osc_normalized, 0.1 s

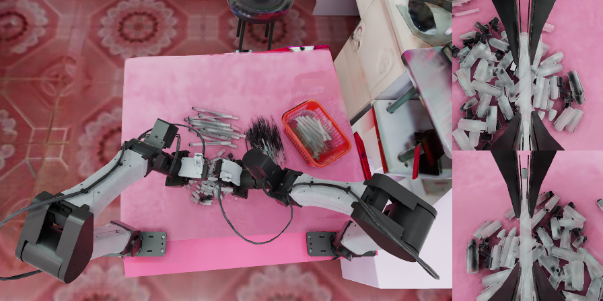R 183 53 61, 11 80 -59, 99 -14 1, 8. L 192 120 67, -9 -60 -79, -99 13 2, 9. Camera 0 40 862, 33 -1 -94, 0 -100 1

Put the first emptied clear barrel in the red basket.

[0.000, 0.000, 0.000, 0.002, 0.004, 0.001, 1.00, 0.000, 0.000, 0.000, 0.000, 0.000, 0.000, 0.43]
